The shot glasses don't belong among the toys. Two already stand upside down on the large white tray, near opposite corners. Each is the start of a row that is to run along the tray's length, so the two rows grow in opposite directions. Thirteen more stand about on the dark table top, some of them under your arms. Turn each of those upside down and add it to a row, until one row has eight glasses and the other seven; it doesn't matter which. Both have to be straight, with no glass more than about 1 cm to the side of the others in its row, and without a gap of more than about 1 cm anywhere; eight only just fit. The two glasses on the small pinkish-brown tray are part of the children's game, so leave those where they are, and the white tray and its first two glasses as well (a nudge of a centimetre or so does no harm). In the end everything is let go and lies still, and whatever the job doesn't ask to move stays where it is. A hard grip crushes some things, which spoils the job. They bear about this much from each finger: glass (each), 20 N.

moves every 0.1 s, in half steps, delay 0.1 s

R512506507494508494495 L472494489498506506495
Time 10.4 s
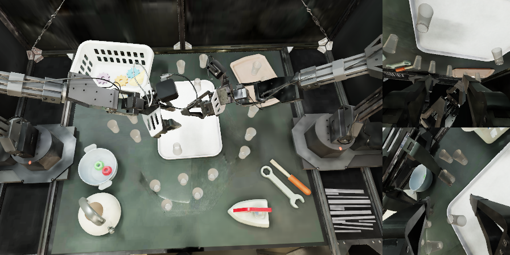C566 R493672341410543503533564570061 L489675336568572516473504596061

R521512513487516487495 L445486480496514510495
R518504511488512489493 L455482484494510506490
R520502505488512491495 L450476492490506502490
R524506505489514487500 L436474497488508501493
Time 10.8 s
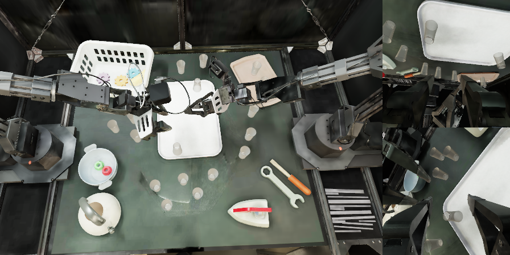C566 R497675343414550506543566562052 L481674332564576508482505598048

R530508503487516485500 L426470499486508501500
R532508493483518483500 L429466513482504495500
R533508481483516483500 L435458525478504489500
R527506479485514485500 L449460530481500487500
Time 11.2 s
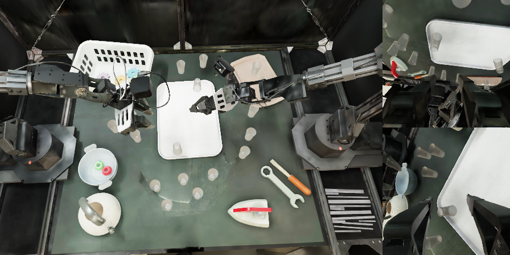C566 R502678344421560510556566549052 L468669334565576497490513599046

R521504467483514483500 L466456541479498481500
R518504457481514481500 L478450549481498473500
R510496456487510483500 L484456549483494475500
R497490442487510483500 L494456552485494471500
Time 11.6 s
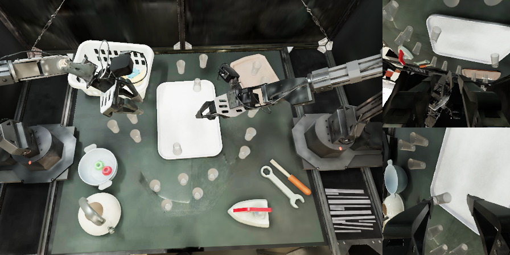C566 R507681338430571510569563536052 L463662342575566491492523597046

R489490427483512481500 L504454550487498467500
R487492431487506483500 L504460548489496471500
R485496427489508481500 L508462550491496472500
R485498423487514479500 L514462551495498468500
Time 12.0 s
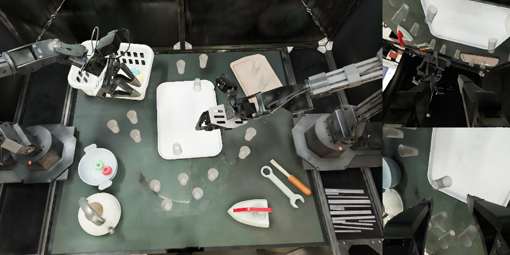C566 R507682328440580508579557524052 L463655350585552488497528596046

R487498429489510481500 L514464547497498470500
R485498429491514480500 L518460547499498468500
R483502425491520476500 L524456547504500462500
R487498441495514482500 L518466537501500472500
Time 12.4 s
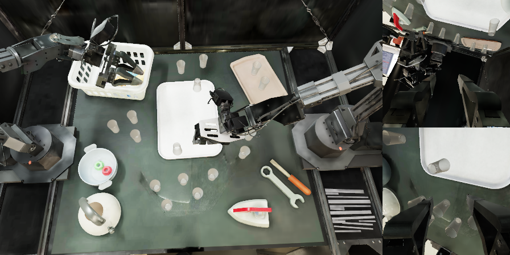C566 R505684316454589507589545511052 L466650358593535488502526596046

R487500441497516482500 L520464535503498470500
R483500439497524478500 L526460537510498464500
R483502431497528476500 L528458539512496458500
R483502427499530476500 L528460541512494456500
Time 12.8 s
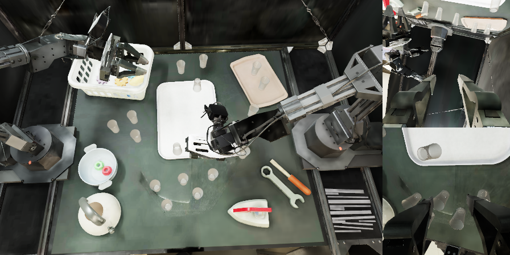C566 R504686306469594511595531497052 L470645363598517490506519598046

R491502442503532476500 L522468539514490459500
R500500452505532476500 L518472539514486461500
R512498464505532476500 L512478541516482465500
R519496473507534476500 L508480542515478467500
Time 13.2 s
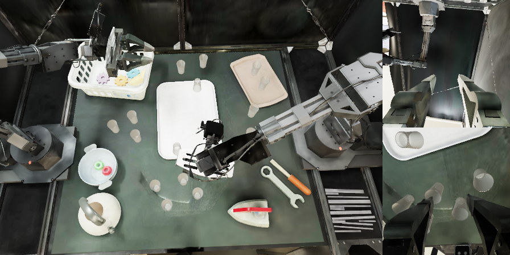C566 R504689298488598517596515477052 L473641371600495499501505600046

R529494483511534478500 L502486546515476471500
R535492488511530478500 L498492546513474473500
R524488491507520486500 L499494532509482482500
R514488495504512492500 L499506518500490490500
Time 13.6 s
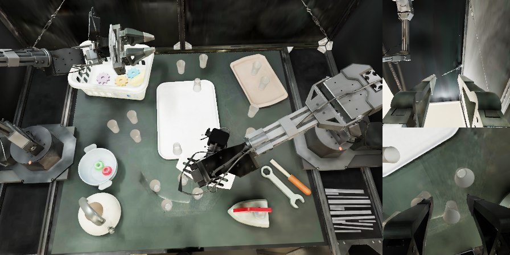C566 R510691296506597523592504460052 L473640379597481512486496599046

R510490494504508494500 L500518510496494498500
R510490496506506496500 L502522504494496500500
R508490496504506498500 L502520502
R506488494504504498500 L502516502
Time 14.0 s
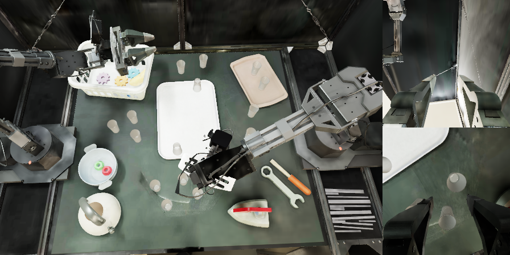C566 R512691297512596525590501456052 L473644381597482516483498599046

R506490496504506498500 L500514502496498500500
R506488492 L500512502
R504488492502504500500 L500514504
R504488494 L500510502
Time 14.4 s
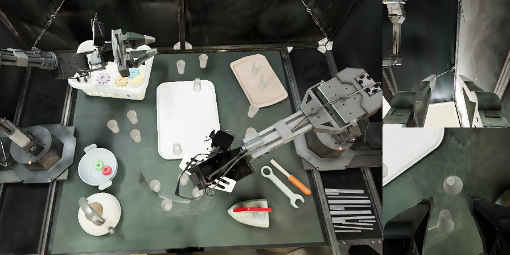C566 R513692297515595526589499454052 L473647381597483517482499598046

R502488494
R500488494
R500488494 L498496498
R500488494 L498496498
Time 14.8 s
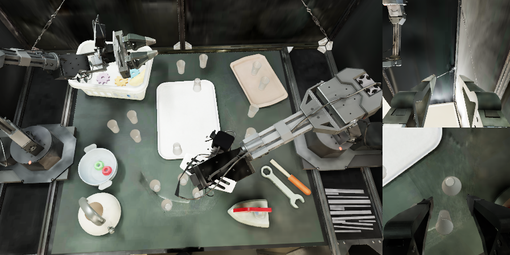C566 R514692297515595526589499454052 L473648381597483517483499598046

R500488494
R498488494
R496488496
R496492498
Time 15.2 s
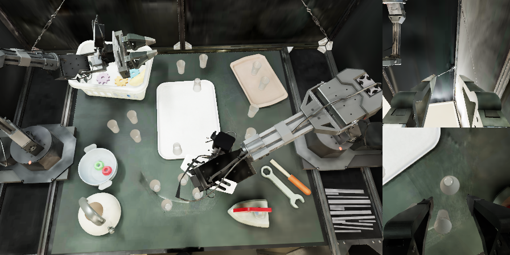C566 R514691296515595527588499453052 L473647381597482517483499598046

R498492502
R498492500
R498494502
hold
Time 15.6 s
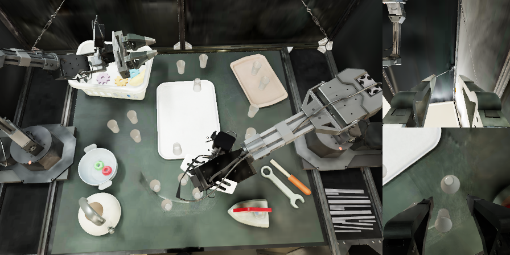C566 R514691296515595527588500453052 L473647381597482517483499598046

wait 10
R504524504500500498500
R506544510
R509554514
R513556515
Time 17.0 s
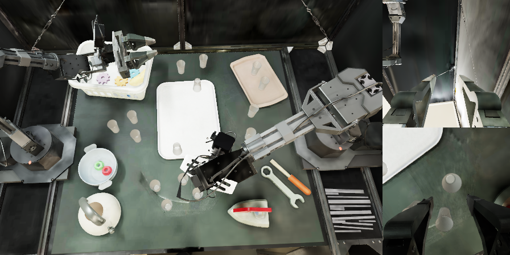C566 R513693296512596526589501454052 L473647381597482517483499598046

R513552519502502494500
R511548519502504494500
R511544517502504494500
R511540517502502494500
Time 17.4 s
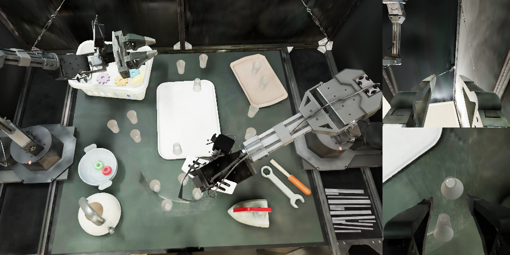C566 R514698297513596526589501454052 L473647381597482517483499598046

R513538515504502494500
R513536517504502494500
R513538517502502494500
R511532513502502494500
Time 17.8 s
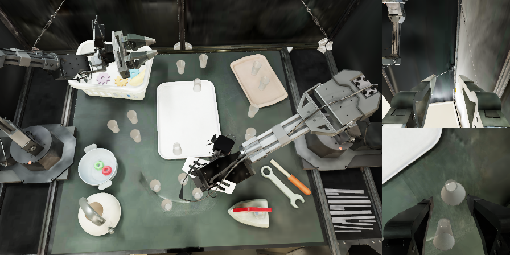C566 R514702298513596526589501454052 L473647381597482517483499598046

R511528513502502494500
R511522513502502494500
R511520513502502494500
R512520511502502494500
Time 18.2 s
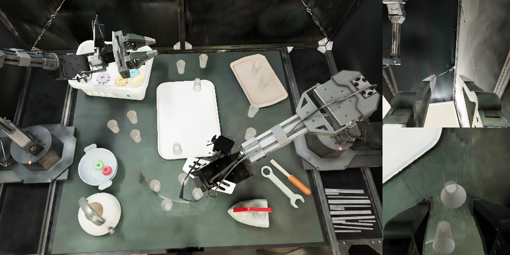C566 R514702298513596526589501454052 L473647381597482517483499598046

R509520512502502494500
R508516508
R504508506
R504504502
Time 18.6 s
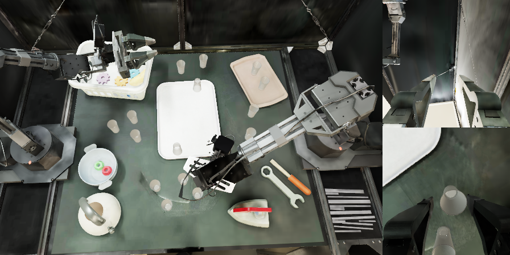C566 R516705299515595527589499454052 L473647381597482517483499598046

hold
hold
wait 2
R500500500500500500495
R500500500500500500495
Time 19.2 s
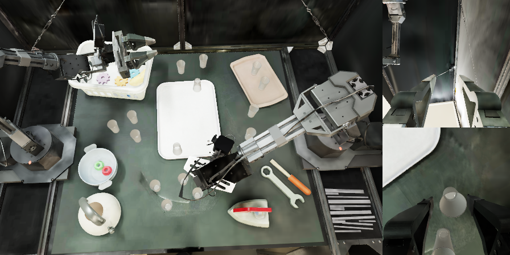C566 R516705299515595527589499453050 L473647381597482517483499598046

R500500500500500500490
R500500500500500500490
R500500500500500500490
R500500500500500500490
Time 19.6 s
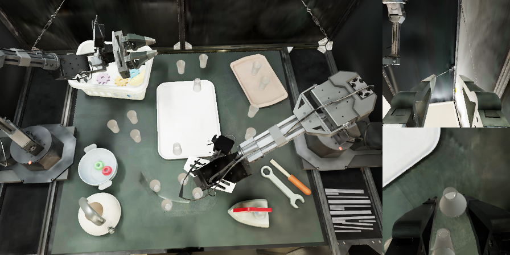C566 R516705299515595527589499453037 L473647381597482517483499598046

R500500500500500500490
R500500500500500500490
R500500500500500500490
R500500500500500500495
